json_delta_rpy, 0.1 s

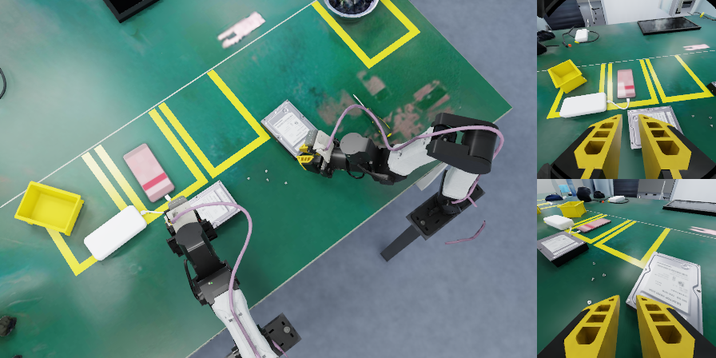R 325 -77 58, 74 53 -42, 58 -81 0, 20. L 345 273 174, 85 -9 -52, -11 -99 0, 20. Camera -20 297 1413, 24 -18 -95, -60 -80 0

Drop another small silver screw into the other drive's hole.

{"right": {"position": {"x": -7.3, "y": -5.9, "z": 4.0}, "rotation": {"roll": -1.5, "pitch": 2.1, "yaw": 0.0}}}
